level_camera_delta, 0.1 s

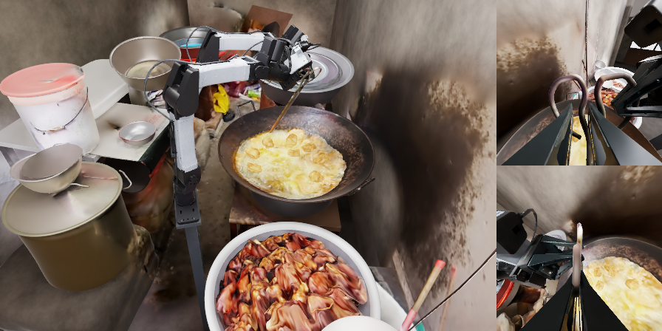R 181 490 1108, 70 38 61, 42 47 -77, 6. L 226 500 1143, 48 18 -86, -87 -3 -49, 24. Camera 948, 0 63 78, 100 0 0

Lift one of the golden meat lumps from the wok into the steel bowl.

R500500500500500501494 L503498489501497502499
